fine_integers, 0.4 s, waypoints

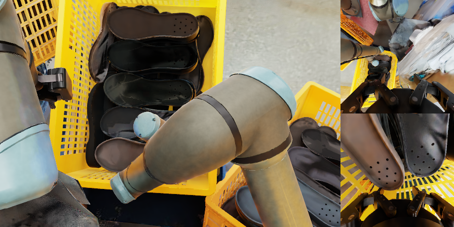R 596 -159 380, 26 -47 -84, 73 -48 49, 88. L 276 163 1034, 43 18 -88, -10 98 15, 88. Camera -107 -24 1457, 63 -5 -78, -8 -100 0
59637,-15911,38032,23077,11457,331,8760,27627,16285,103421,-850,26778,2354,8756

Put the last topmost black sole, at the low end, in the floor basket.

59965,-15922,38458,23083,11413,409,8760,27625,16286,103423,-850,26777,2354,8760
